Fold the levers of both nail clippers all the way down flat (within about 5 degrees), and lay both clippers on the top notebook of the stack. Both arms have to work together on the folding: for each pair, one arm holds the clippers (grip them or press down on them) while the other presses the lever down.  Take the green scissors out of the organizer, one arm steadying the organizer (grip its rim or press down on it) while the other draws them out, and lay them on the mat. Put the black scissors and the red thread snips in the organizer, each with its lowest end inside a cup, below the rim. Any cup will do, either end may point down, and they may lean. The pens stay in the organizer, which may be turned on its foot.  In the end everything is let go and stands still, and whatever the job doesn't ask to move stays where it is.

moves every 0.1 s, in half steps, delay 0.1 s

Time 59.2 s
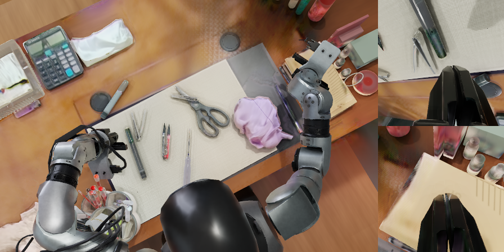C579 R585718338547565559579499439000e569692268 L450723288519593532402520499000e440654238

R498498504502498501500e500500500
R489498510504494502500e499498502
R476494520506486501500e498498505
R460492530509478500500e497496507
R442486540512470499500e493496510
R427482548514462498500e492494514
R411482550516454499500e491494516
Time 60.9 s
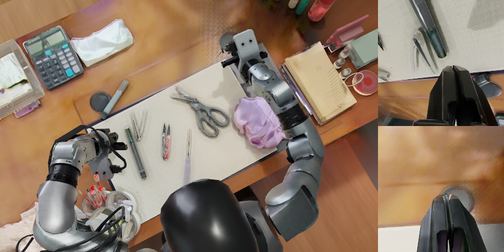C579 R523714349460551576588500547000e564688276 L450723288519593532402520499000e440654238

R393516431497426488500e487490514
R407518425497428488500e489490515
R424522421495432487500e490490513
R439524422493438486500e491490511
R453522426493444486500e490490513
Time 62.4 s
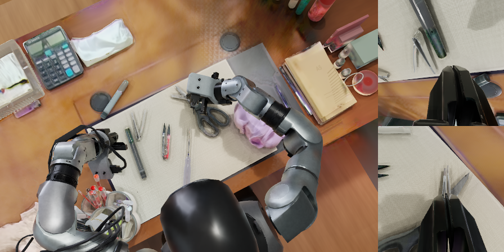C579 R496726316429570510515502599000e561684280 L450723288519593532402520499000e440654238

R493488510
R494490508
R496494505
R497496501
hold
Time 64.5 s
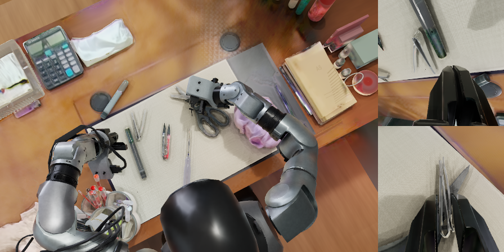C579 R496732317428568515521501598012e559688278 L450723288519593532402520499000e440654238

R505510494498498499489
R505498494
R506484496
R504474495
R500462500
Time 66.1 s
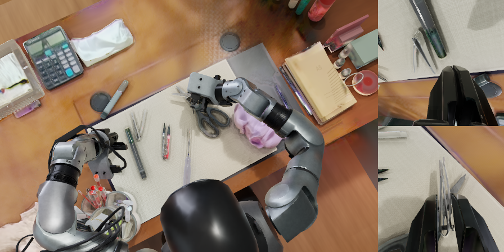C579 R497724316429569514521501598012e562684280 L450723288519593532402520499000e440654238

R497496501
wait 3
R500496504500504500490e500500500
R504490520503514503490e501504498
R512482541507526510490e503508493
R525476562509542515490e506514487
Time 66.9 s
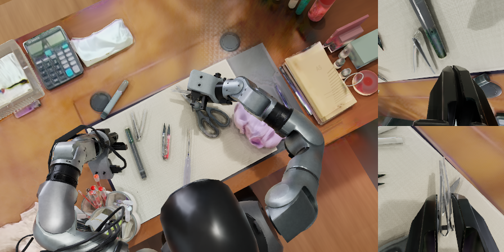C579 R497722319428567519525500597012e562685279 L450723288519593532402520499000e440654238

R543472579510556518490e507518484
R567466594510568518490e507520479
R595466600510578518490e511522476
R627470598510586516490e512522473
R656478587507594514490e514524469
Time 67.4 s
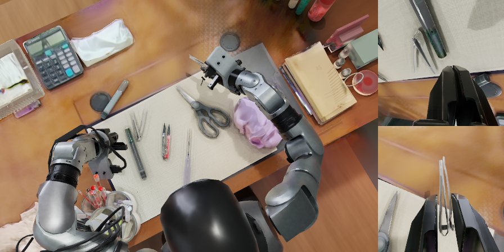C579 R510716337439556556566498575012e564688276 L450723288519593532402520499000e440654238

R680486569504596511490e515522467
R698496544498598508490e515522467
R709506519496596505490e516520465
R706514491493590501490e514518465
R694518470491582500490e514516465
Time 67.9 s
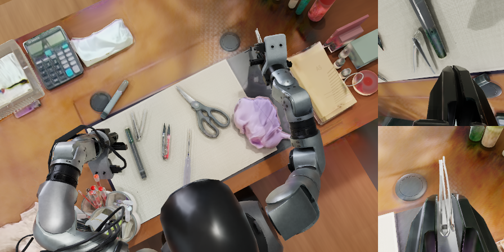C579 R550714348489553584599502512012e567693268 L450723288519593532402520499000e440654238

R673520454490574498490e512512468
R642520448490562498490e511510472
R606518452490546498490e508508477
R568514463492528498490e507504485
R532510477493512497490e504502491
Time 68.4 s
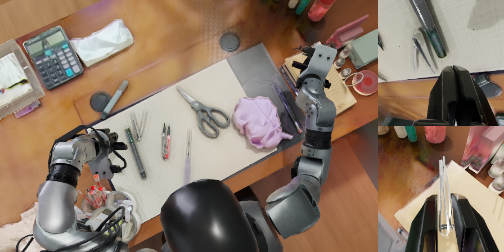C579 R582717340529557577593502464012e569695263 L450723288519593532402520499000e440654238

R510508487495502496490
R502508492
R501506494
R501508494
R500508496
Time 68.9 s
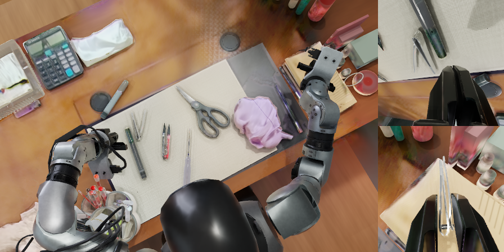C579 R585717339532558575592501460012e569695262 L450723288519593532402520499000e440654238

R499506497
R498504499
hold
hold
hold
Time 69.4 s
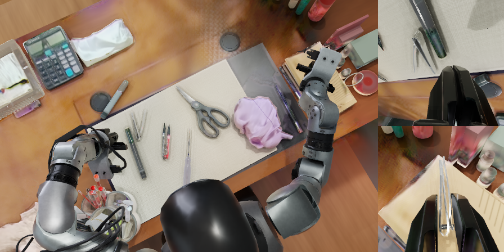C579 R585718338532559575592500461012e569695262 L450723288519593532402520499000e440654238

hold
R503512499
R503524499
R500528500
R498528499
R498526499
R500526500
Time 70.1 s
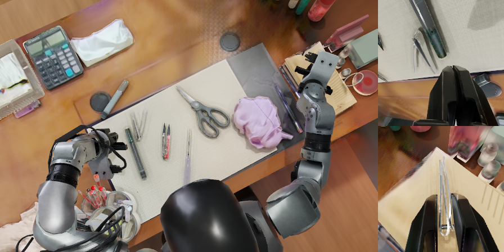C579 R585722338532559574592499461012e569696261 L450723288519593532402520499000e440654238

R499520502
R500512500500500500519
R498508499499500502519
R496508498499500502515
R496504498
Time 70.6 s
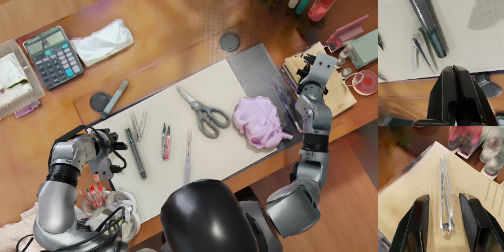C579 R585725338532558575592499461028e569697260 L450723288519593532402520499000e440654238

R496502498
hold
hold
R498490499497500501505
R500478500497500501505
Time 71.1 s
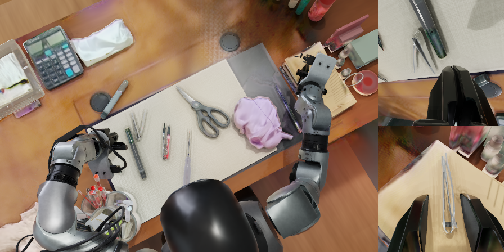C579 R585726338532558575592499461030e568697260 L450723288519593532402520499000e440654238

R502466501
R501458503
R501458503
R501460503
R500472504
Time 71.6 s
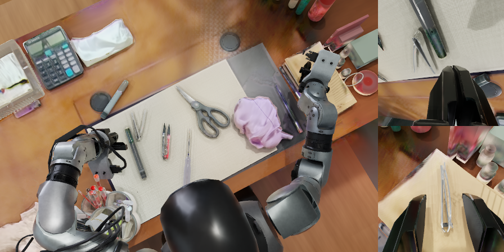C579 R585720337532560574592499461034e569696261 L450723288519593532402520499000e440654238

R498484504
R501492503
R501490503
R501492503
R501492503
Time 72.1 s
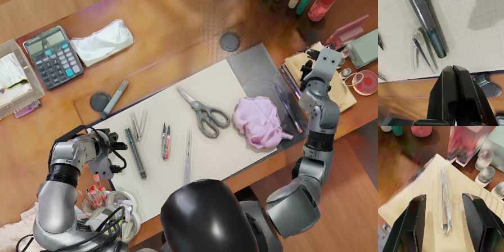C579 R585718338532560574592499461034e569695262 L450723288519593532402520499000e440654238

R501496503
R501496503
R499496502
hold
hold
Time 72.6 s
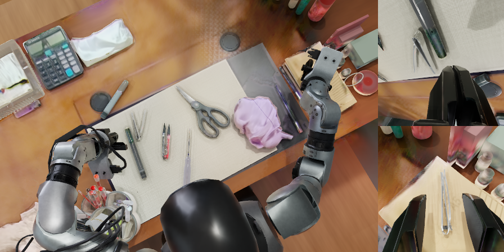C579 R585717338532559574592499461034e570695262 L450723288519593532402520499000e440654238

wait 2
R492502503502498501500e498502499
R468508512500490504500e494502504
R432514524500478509500e489502510
R389524531498464514500e484502517
R354530530496454518500e477502520
R323534527494444522500e471500524
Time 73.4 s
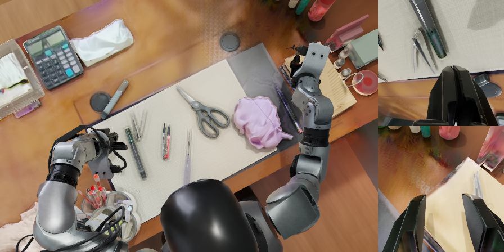C579 R573718342518560578596505474034e567695265 L450723288519593532402520499000e440654238

R297532515494436523500e467500529
R281530499493430525500e464498532
R270526479491424524500e459496532
R267522457491422524500e456492533
R275518435490420522500e455490532
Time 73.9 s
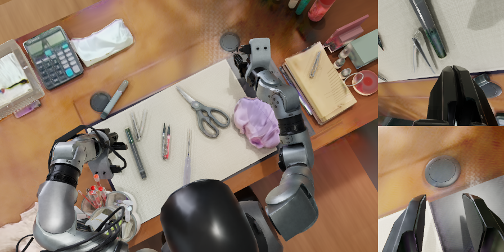C579 R534722345474561575596521516034e561694271 L450723288519593532402520499000e440654238

R288516414489422519500e455488530
R307516399487422514500e454484529
R331516390489426510500e454482528
R356516386488430508500e456482524
R384516388489436504500e458482520
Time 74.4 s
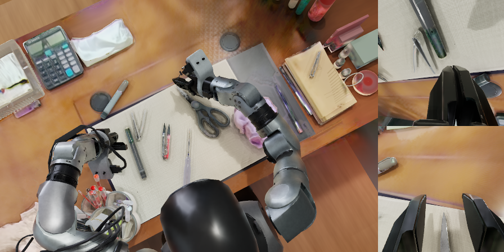C579 R487723327428558539565536567034e551690279 L450723288519593532402520499000e440654238

R408518394490442502500e461482517
R429518404492450498500e467482516
R447516419492458498500e470484513
R462512434495466498500e473486510
R472508450495474498500e480490506
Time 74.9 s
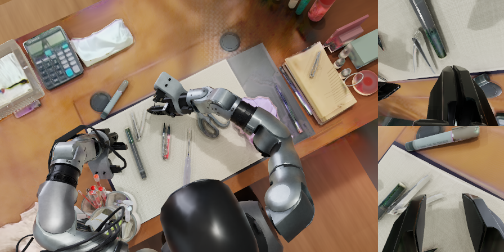C579 R471726308420559506536540585034e544687282 L450723288519593532402520499000e440654238

R480504467496482500500e485494504
R486500483497490501500e490496502
R490496493
R489494495
R490492498
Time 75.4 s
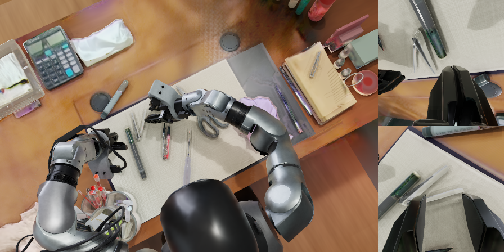C579 R469728303421561497528540587034e542685283 L450723288519593532402520499000e440654238

R490492498
R492494498
R496496500
hold
hold
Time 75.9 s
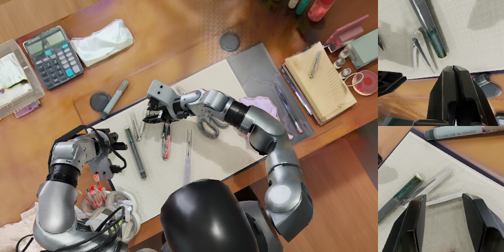C579 R468727303420560497527541587034e541685283 L450723288519593532402520499000e440654238

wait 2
L516506503500510500500
L532514508500520500500
L543518511500530500500
L545522512499532502500
L542520515501530503500
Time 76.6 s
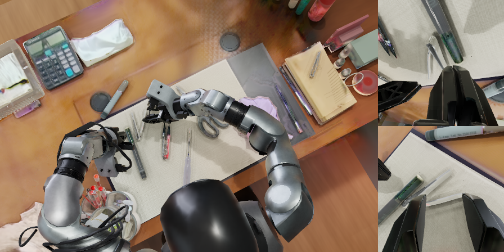C579 R468727303420560497527541587034e541685283 L456725289524593529403522511000e442655241

L538518513502526501500
L526512510502520501500
L513514506502512501500
L504518502
L497520501
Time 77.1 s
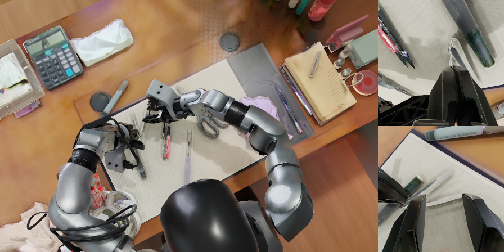C579 R468727303420560497527541587034e541685283 L463729291528592525406521527000e445657246

L497518501
L496514500
L495512496
L495512491497500503500
L494514489
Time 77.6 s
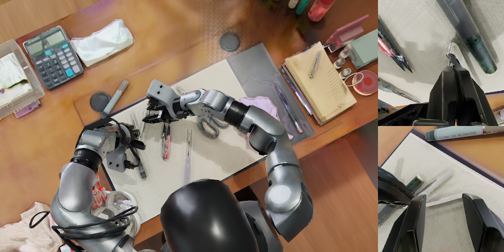C579 R468727303420560497527541587034e541685283 L463731292529592527406521527000e445659246

L494516484492500503500
L495518482492500503500
L495518482492500503500
L494518484494500504500
L494518484494500504500
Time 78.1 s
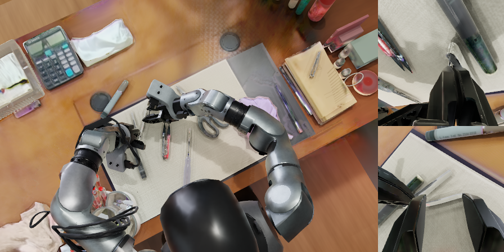C579 R468727303420560497527541587034e541685283 L463731292529592527406522527000e445659247

L494518484494500504500
L494516484494500504500
L494516484494500504500
L494516484494500504500
L494516484494500504500
L494516484494500504500
L494516484494500504500
L493516486494500504500
L491516485494500504500
L493516486494500504500
L496516485492500503500
R504500502 L497516488494500504500
R505500504 L500516491494500504500
R506500507 L501516494495500502500
R507502510 L499518493494500504500
R508502512 L502518492492500503500
R510502511 L502518492493500501500
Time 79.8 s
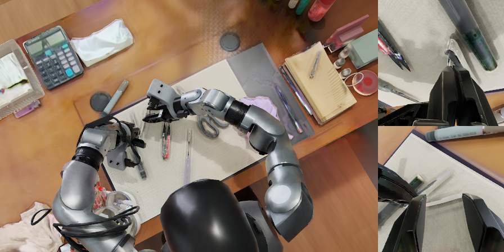C579 R468727303419559496526542587034e541685283 L463731293528592527406520528000e446659248

R510502511 L502516492493500501500
R508502510 L504516491493500501500
R508504510 L503514493495498502500
R508504510 L505514494
R510504511 L507514494
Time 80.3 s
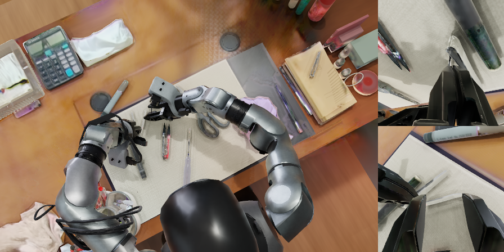C579 R469727304419559496526542587034e542684284 L464731294527593526406520527000e447660249

R508504510 L507512494
R510504511 L507512494494500499500
R509504509 L507512494494500499500
R508504506 L505512494
R506504505 L504512491
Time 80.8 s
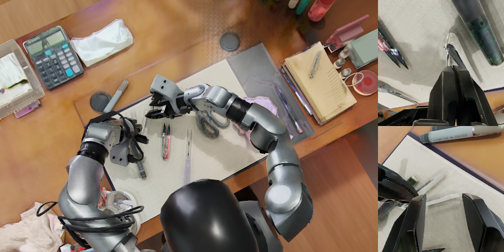C579 R470727306419559496526542587034e542684284 L464732296526593526406519527000e448660250

R506504505 L503512488
R506504505 L505512489
R504504502 L506512487
L506512487
L503512488
